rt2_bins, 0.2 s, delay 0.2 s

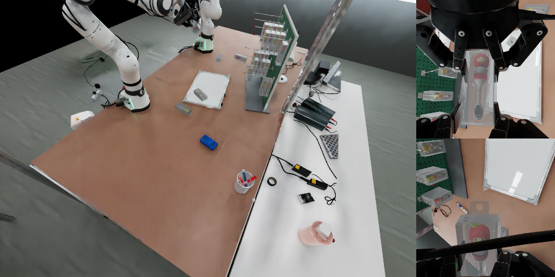R 187 -24 430, 34 58 -74, -77 -27 -57, 46. L 158 23 451, 62 -18 -76, -78 -26 -58, 46. Camera 851 -1152 876, -24 55 -80, 88 47 6

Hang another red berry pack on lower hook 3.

0 128 128 128 128 128 128 240 128 128 128 128 128 128 239
